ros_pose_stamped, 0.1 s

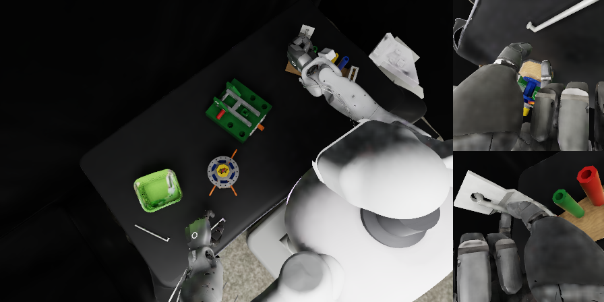R 571 -339 166, 57 -80 -20, -82 -57 -2, 3, tips -37 -90 190, -36 -99 190, -22 -78 94, -2 -80 88, 17 -86 79. L 231 311 50, 4 -41 -91, 100 9 0, 26, tips -51 79 190, -50 114 191, -27 82 91, -7 83 86, 12 89 76. Camera 222 258 1208, 16 -11 -98, -59 -81 -1
right_pose: {position: {x: 0.5709, y: -0.3393, z: 0.1663}, orientation: {x: 0.683, y: -0.364, z: 0.566, w: 0.285}}
right_gripper: {position: 0.0033}
right_thumb: {thumb_x: -0.0371, thumb_y: -0.0899, thumb_z: 0.1897}
right_index: {index_x: -0.0362, index_y: -0.0992, index_z: 0.1896}
right_middle: {middle_x: -0.0224, middle_y: -0.0783, middle_z: 0.0941}
right_ring: {ring_x: -0.0023, ring_y: -0.0799, ring_z: 0.0884}
right_little: {little_x: 0.0167, little_y: -0.0855, little_z: 0.0787}
left_pose: {position: {x: 0.2306, y: 0.3111, z: 0.0502}, orientation: {x: 0.658, y: 0.723, z: -0.142, w: 0.154}}
left_gripper: {position: 0.0260}
left_thumb: {thumb_x: -0.0511, thumb_y: 0.0788, thumb_z: 0.1900}
left_index: {index_x: -0.0502, index_y: 0.1138, index_z: 0.1906}
left_middle: {middle_x: -0.0273, middle_y: 0.0819, middle_z: 0.0910}
left_ring: {ring_x: -0.0073, ring_y: 0.0833, ring_z: 0.0862}
left_little: {little_x: 0.0121, little_y: 0.0887, little_z: 0.0760}

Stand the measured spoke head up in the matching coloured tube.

right_pose: {position: {x: 0.5711, y: -0.3383, z: 0.1684}, orientation: {x: 0.681, y: -0.365, z: 0.567, w: 0.286}}
right_gripper: {position: 0.0000}
left_pose: {position: {x: 0.2306, y: 0.3112, z: 0.0501}, orientation: {x: 0.658, y: 0.723, z: -0.142, w: 0.155}}
left_gripper: {position: 0.0280}
left_thumb: {thumb_x: -0.0511, thumb_y: 0.0790, thumb_z: 0.1900}
left_index: {index_x: -0.0499, index_y: 0.1132, index_z: 0.1904}
